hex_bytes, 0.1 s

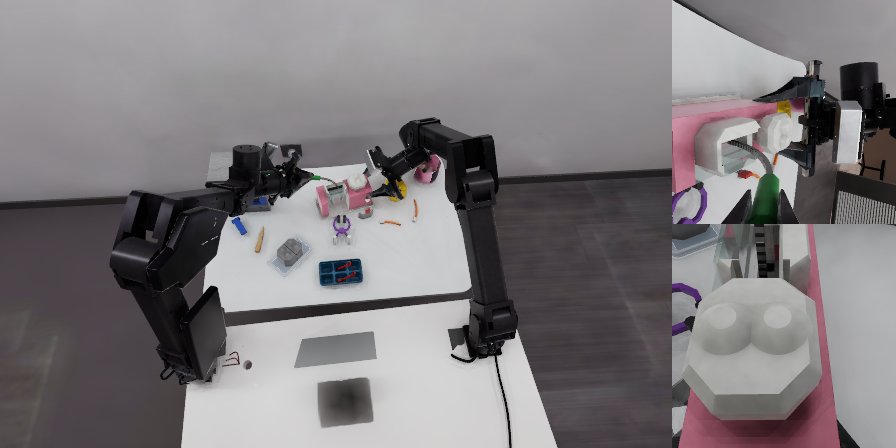R 71 874 570, -79 57 -24, -29 -1 96, 60. L -81 755 523, 72 49 49, 48 -86 16, 11. Camera 931, -1 89 46, 100 2 0

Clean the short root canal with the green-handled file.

8097FA80A80C8067F8C738278767C27DC81B81DFFF
